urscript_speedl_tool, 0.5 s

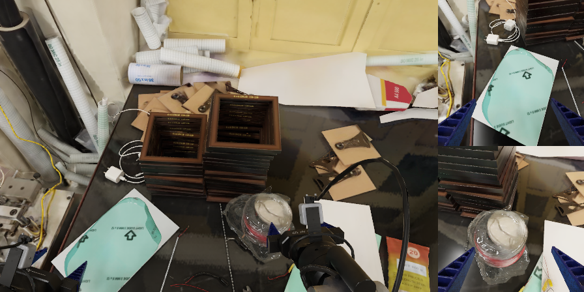R 183 761 318, -12 59 80, 99 3 13, 103. L -352 764 234, 23 58 78, 96 -1 -28, 103. Camera 957, 0 81 58, 100 0 0

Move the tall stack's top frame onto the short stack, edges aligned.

speedl(in_tool([0.000, 0.000, 0.000, 0.00, 0.00, 0.00]), a=5) # right
rq_move(0) # right
speedl(in_tool([0.096, 0.053, 0.024, 0.04, 0.00, -0.02]), a=5) # left
rq_move(156) # left
